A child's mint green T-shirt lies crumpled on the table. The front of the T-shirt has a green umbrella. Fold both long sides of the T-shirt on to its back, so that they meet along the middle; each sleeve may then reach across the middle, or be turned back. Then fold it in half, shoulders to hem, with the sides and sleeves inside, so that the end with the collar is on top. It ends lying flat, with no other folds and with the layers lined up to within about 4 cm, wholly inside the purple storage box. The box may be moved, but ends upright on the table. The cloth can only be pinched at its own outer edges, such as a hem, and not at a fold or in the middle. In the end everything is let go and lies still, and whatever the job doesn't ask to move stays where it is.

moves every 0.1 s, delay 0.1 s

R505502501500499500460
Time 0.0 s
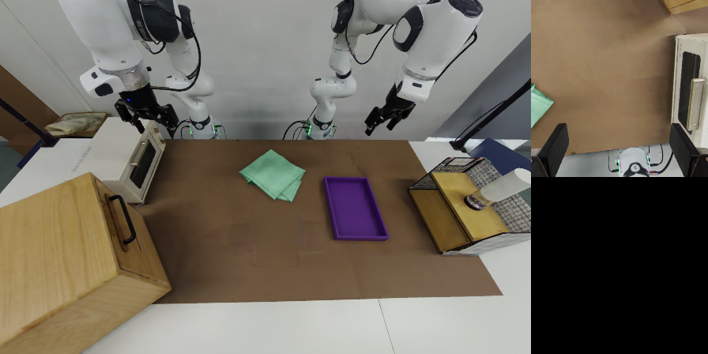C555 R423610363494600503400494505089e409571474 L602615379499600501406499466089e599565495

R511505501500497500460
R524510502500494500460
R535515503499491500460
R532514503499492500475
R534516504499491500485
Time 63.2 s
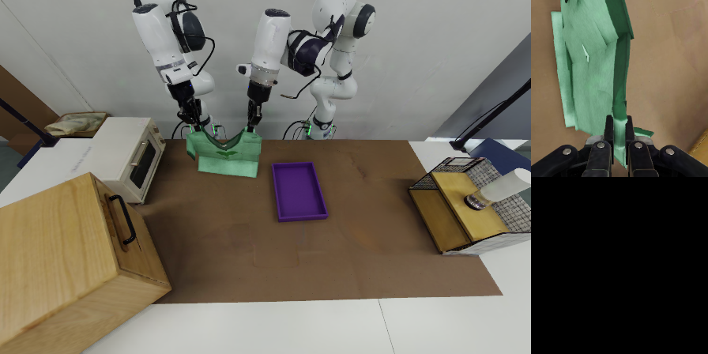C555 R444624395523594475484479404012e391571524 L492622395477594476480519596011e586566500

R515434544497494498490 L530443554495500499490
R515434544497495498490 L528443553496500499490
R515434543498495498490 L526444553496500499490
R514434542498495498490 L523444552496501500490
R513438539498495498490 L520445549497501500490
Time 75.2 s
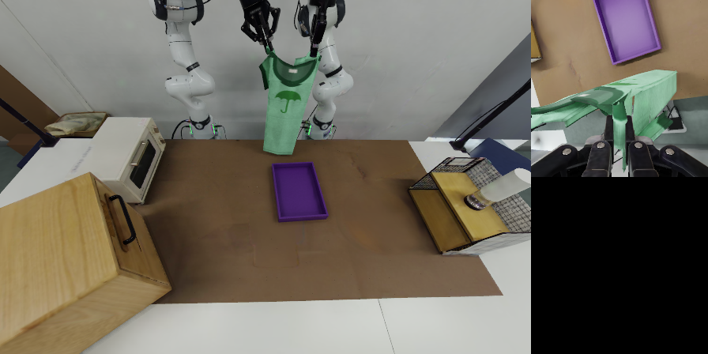C555 R510572427537590476416543533012e411569519 L544574424499597476497476403011e568576533

R523503490501552496490 L527497502501489499490
R522500488501549497490 L528498503501492499490
R520496488501544497490 L527499503501494498490
R519492487501539497490 L527499503501495498490
R516491488502533497490 L525499502501496498490
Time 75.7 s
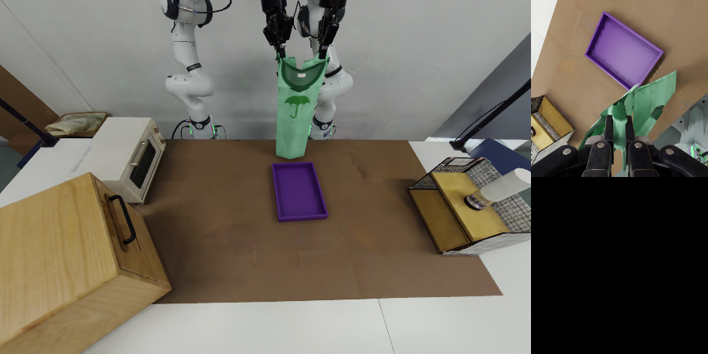C555 R520576423516588456457547577012e421570518 L552574422500597477505477403011e568576532

R513490489504529497490 L523498502500497498490
R510489491504524496490 L521498501500498497490
R508488493504520496490 L519498501500499497490
R505487496504514496490 L517497501500499497490
R503487499504510496490 L516497501500499497490
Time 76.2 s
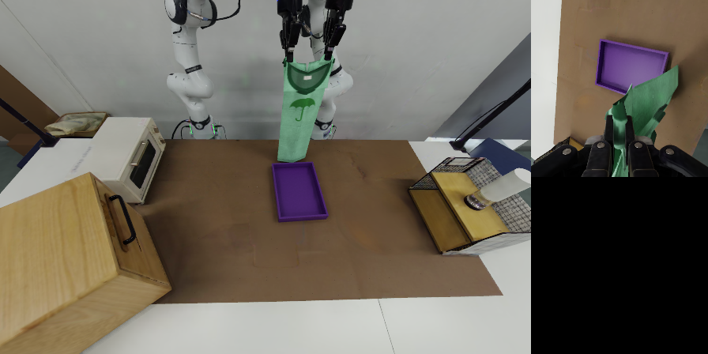C555 R525577419505588453481547586012e427569508 L555574422500598478506478403011e568576532

R499487501504506497490 L514497501
R497488503503503498490 L512497502
R495490504503501498490 L511497502
R495491504 L511496502
R495492505 L509497502
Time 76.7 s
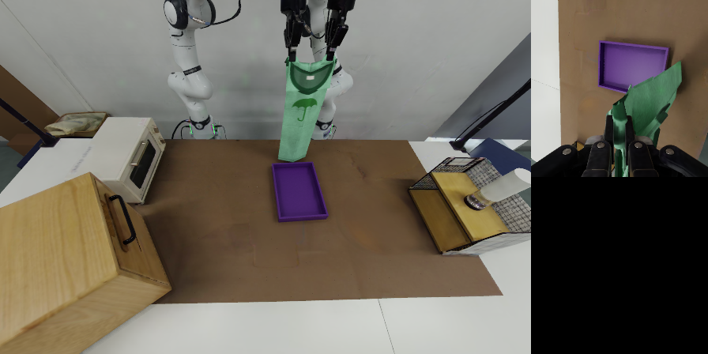C555 R525575418505589454485546587012e427569502 L558574422502597478507478403011e568576532

R496494505 L505497502
R498497504 L501498502
R499499502 L499499502
hold
hold
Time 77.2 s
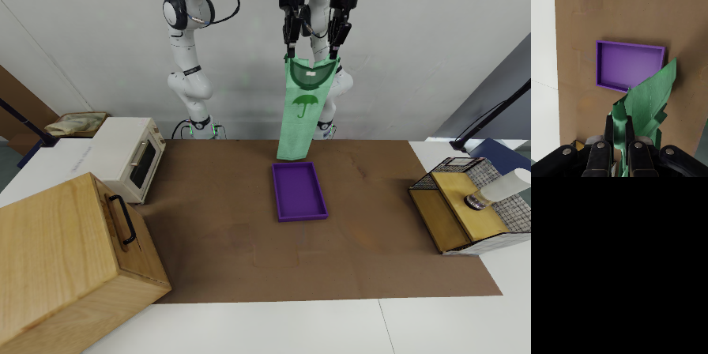C555 R525573419506589456485545588012e427569501 L558573422503597477506477403011e569575532

hold
hold
hold
hold
hold
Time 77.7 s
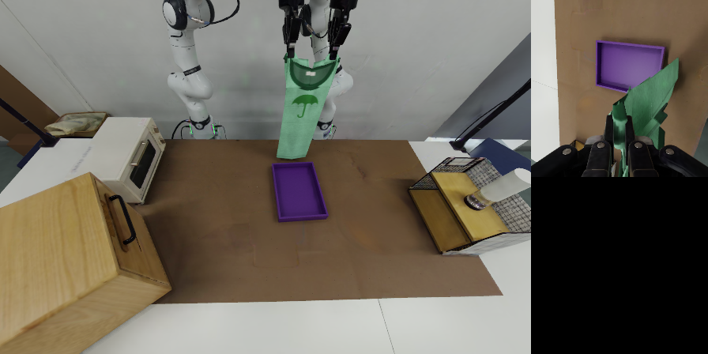C555 R524573419506589456485545588012e426569501 L559574422503597478506478403011e569575532

hold
hold
hold
hold
hold
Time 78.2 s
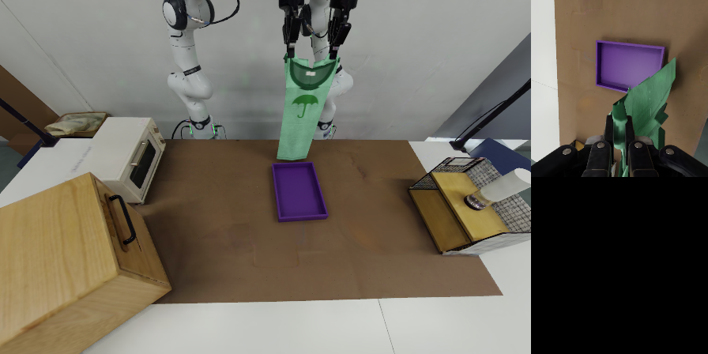C555 R524573419506589456485545588012e426569501 L558573422503597477506477403011e569575532

hold
hold
hold
hold
hold
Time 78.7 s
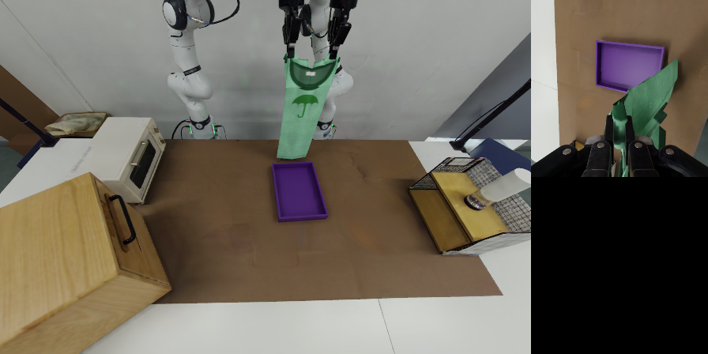C555 R524573419506590456485545588012e426569501 L558573422503597477506477403011e569575532

hold
hold
hold
hold
hold
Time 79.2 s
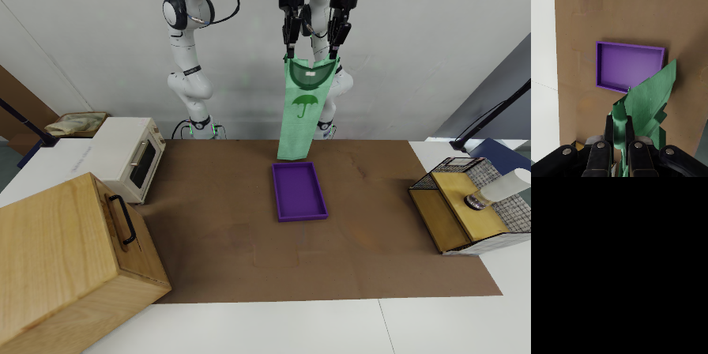C555 R524573419505589455485545588012e427569501 L558573422503597478507478403011e569575532

hold
hold
hold
hold
hold
hold
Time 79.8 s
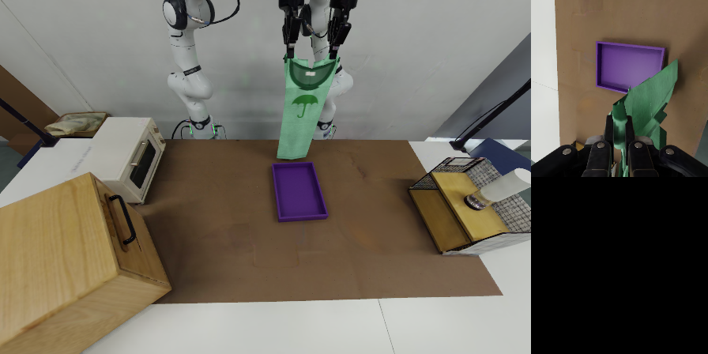C555 R524573419505589455485545588012e427569501 L558573422502597478507478403011e569575532

hold
hold
hold
hold
hold
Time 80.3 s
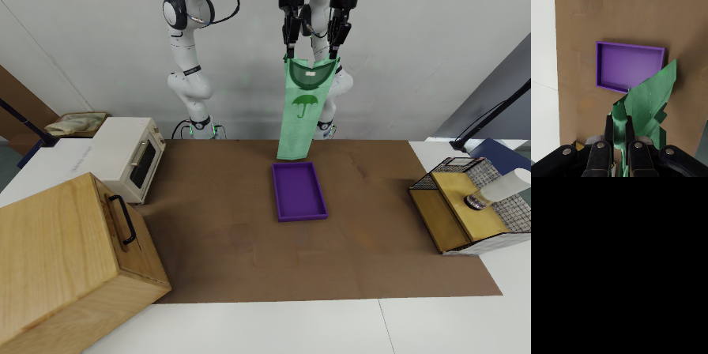C555 R524573419506589455485545588012e427569501 L558573422502597478507478403011e569575532

hold
hold
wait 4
R501503498 L499503498
R502506497 L498505496
R503511490 L496511489
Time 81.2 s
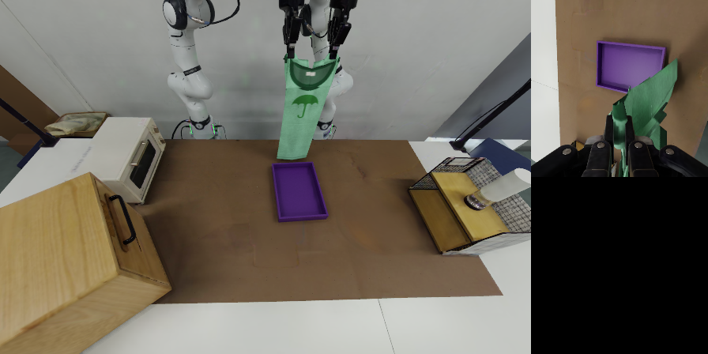C555 R525574419506589455485545588012e427569501 L558574422502597478506478403011e569575532

R504515484 L495517481
R505516473 L496519468
R505514468 L499519457
R506511473 L501514464
R505508468 L504513460
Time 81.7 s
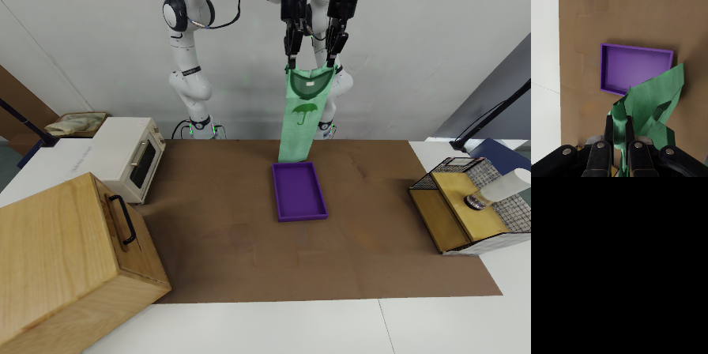C555 R526580408505589455485545588012e429570498 L557579414501598480506480402011e571573527

R507507466 L506511456
R507504470 L506509458497500499490
R507506468 L505511455
R509508468 L506513453
R510509466 L506514451
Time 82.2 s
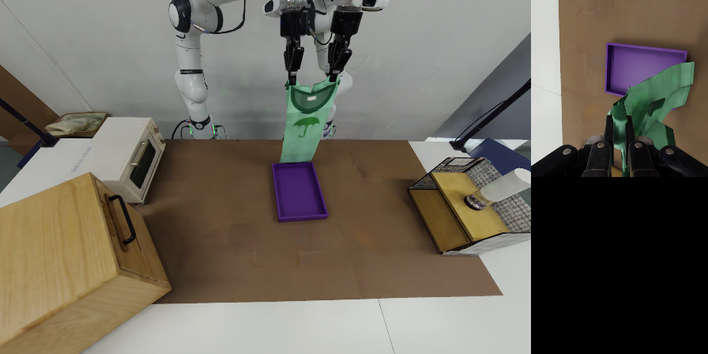C555 R526585395506590457485544589012e436572496 L558584401501598480505480402011e573571520

R510512464 L506518451
R510514464498499500490 L505520450
R511515464 L505522451
R510508477 L504515463
R511510478 L505517464497500499490
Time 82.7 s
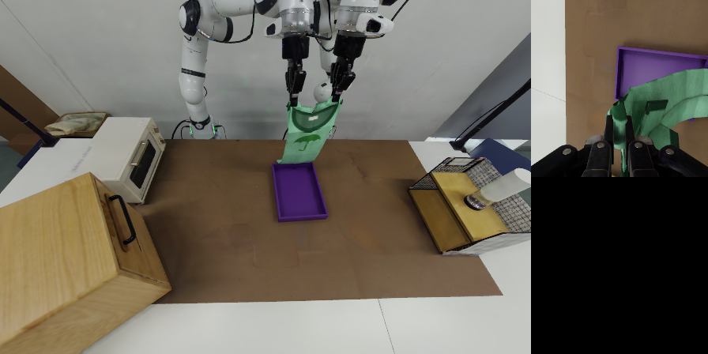C555 R527594380505590456484544588012e445577493 L559592386501598480505480402011e576568510

R512512478 L505520463496500499490
R513516473498498498490 L506525459496500499490
R511510481 L505520468497500499490
R511512479 L506523467497500499490
R513515477 L507525463497499499490
